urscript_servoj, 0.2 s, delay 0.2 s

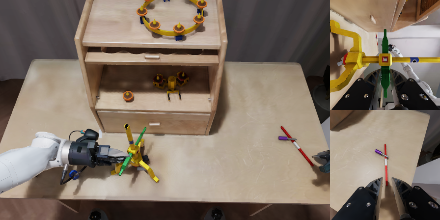R joints -13 -5 -22 -67 64 13 39, 399 -552 58, 46 21 -86, 43 -91 1, 21. L joints 34 -44 11 -64 -109 45 -70, 370 72 131, -8 -100 -1, 1 -1 100, 20. Camera 94 -45 861, 52 -1 -85, -1 -100 0
servoj([-0.2278, -0.0953, -0.3903, -1.1621, 1.1119, 0.2192, 0.6783]) # right
rq_move(194) # right
servoj([0.5927, -0.7629, 0.1915, -1.1148, -1.8985, 0.7814, -1.2240]) # left
rq_move(198) # left

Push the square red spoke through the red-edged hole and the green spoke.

servoj([-0.2779, -0.1787, -0.4131, -1.0906, 1.1601, 0.1727, 0.6462]) # right
rq_move(196) # right
rq_move(255) # left
